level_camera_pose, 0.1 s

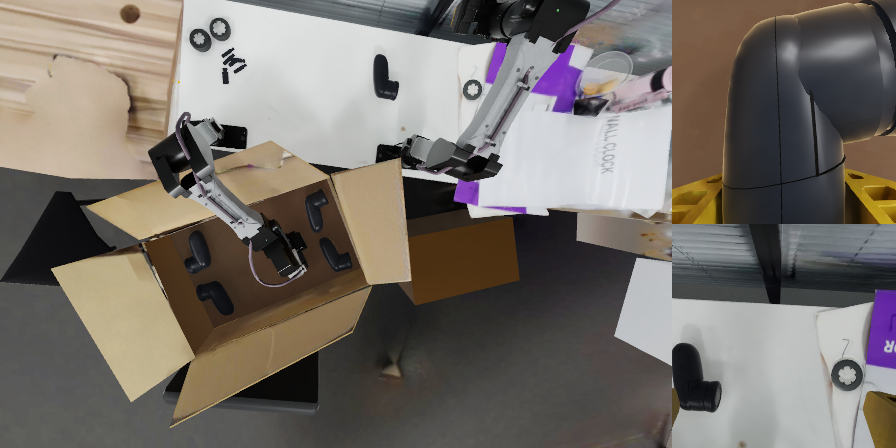R 361 653 351, 4 90 44, 99 1 -11, 94. L -87 905 -217, 23 89 -39, -86 1 -50, 47. Camera 942, 6 99 -14, 100 -6 0
R590663338504590544599501489094 L478726196523589461414501450047

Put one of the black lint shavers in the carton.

L478726196523589461414501450010
